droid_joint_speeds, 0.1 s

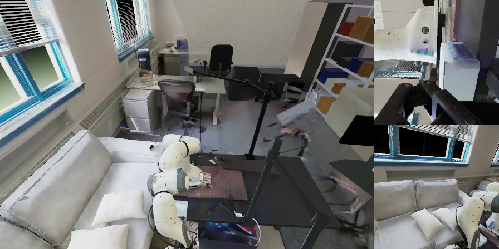R joints 80 72 15 -79 -7 61 101, -36 320 345, 0 -100 -2, 0 2 -100, 65. Camera -103 888 1506, 6 -81 -59, -100 -7 0

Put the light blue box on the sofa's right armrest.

[-0.01, 0.00, -0.01, 0.00, 0.02, 0.00, 0.02, 0.70]
